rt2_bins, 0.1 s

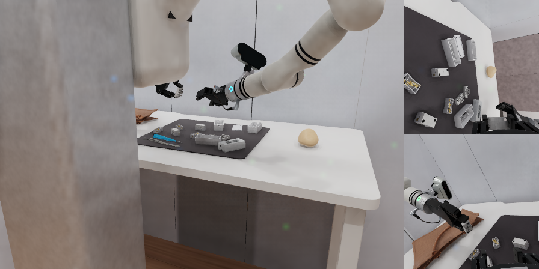R 322 -18 143, 51 80 -31, 68 -60 -43, 45. L 359 108 161, 4 -88 -47, -10 -47 88, 35. Camera -517 -386 295, 87 40 -28, 41 -91 0

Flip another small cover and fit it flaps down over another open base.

0 130 128 120 116 137 125 67 133 133 119 137 117 124 137
